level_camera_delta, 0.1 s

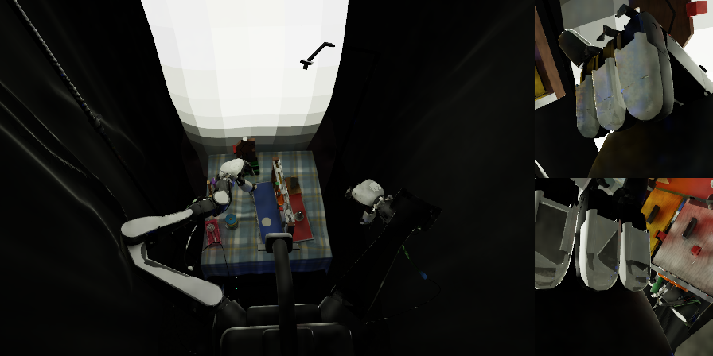R 350 1039 502, -46 89 -8, 37 11 -92, 85, tips 37 131 72, 41 19 87, 26 79 3, 39 82 -12, 57 74 -22. L -49 1036 618, 81 57 14, -17 -1 99, 40, tips 22 -105 82, 23 -43 87, 19 -76 14, 35 -76 4, 52 -75 -7. Camera 1162, 1 85 52, 100 -1 0

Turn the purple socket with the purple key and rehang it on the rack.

R500500500500500500503i500501500l500500500 L478499499497500517503t500500500i500500500
